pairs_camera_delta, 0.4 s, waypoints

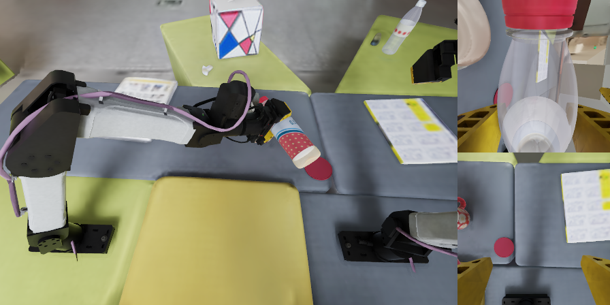R 438 -151 398, 1 11 99, 100 1 -1, 94. L 142 -83 541, 87 -10 49, 34 -59 -73, 65. Camera 573, -1 -55 -84

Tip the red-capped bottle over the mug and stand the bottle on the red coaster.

R: position x=+0 y=+0 z=+0 | L: position x=+1 y=+1 z=+5 rotation rx=-16.3 ry=+8.2 rz=-5.2 grip=-41
